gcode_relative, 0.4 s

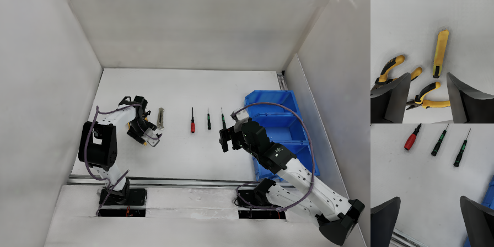R 219 -154 200, 74 38 -56, 45 -89 0, 89. L 303 260 47, -3 -11 -99, -82 57 -4, 56. Camera -165 34 972, 50 0 -87, 1 -100 1

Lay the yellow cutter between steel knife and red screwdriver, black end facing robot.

T1 G91 G1 X0.0 Y0.0 Z0.0 A0.0 B0.0 C0.0 S89.2
T2 G91 G1 X0.7 Y0.1 Z0.2 A0.1 B0.1 C0.4 S55.4
